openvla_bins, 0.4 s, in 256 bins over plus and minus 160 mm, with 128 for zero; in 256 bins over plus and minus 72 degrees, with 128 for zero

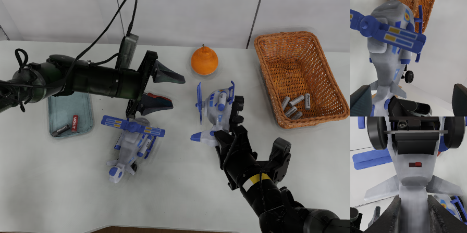R 97 47 659, -38 -57 73, 5 77 63, 16. L -6 -53 652, 92 13 38, 35 -72 -60, 66. Camera 761, 0 -48 -88

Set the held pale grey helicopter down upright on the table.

112 119 124 122 110 142 1 128 128 128 128 128 128 169
